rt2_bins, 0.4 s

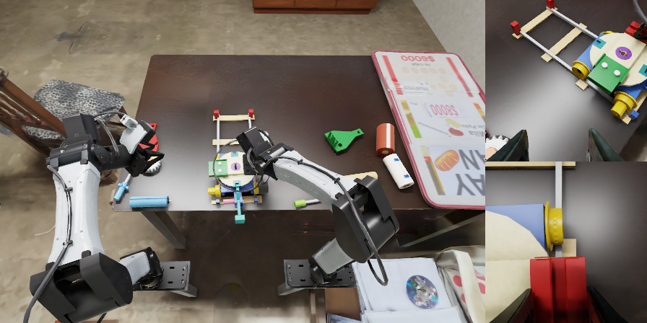R 329 -69 109, 50 3 -87, 7 -100 0, 36. L 291 227 247, 55 -56 -62, -71 -70 0, 41. Camera -98 -2 843, 51 -2 -86, -2 -100 2

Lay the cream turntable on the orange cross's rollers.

0 128 128 128 129 128 128 98 128 128 128 128 128 128 149
